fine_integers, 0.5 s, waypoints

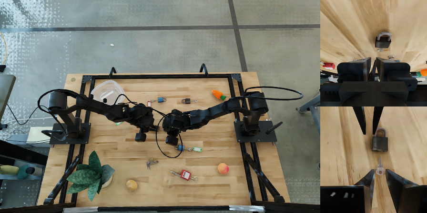R 11 -26 37, 12 52 -84, 98 -21 0, 17. L 11 47 50, -15 -69 -71, 98 -21 0, 9. Camera -312 10 1037, 42 0 -91, -1 -100 -1
1139,-2631,3658,-21179,-17109,-6195,1654,1091,4697,5010,19726,15879,-8041,897

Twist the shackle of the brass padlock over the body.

-5470,-7593,6842,-14680,-19544,-6155,0,-11162,5670,5992,18026,21569,-3742,4672
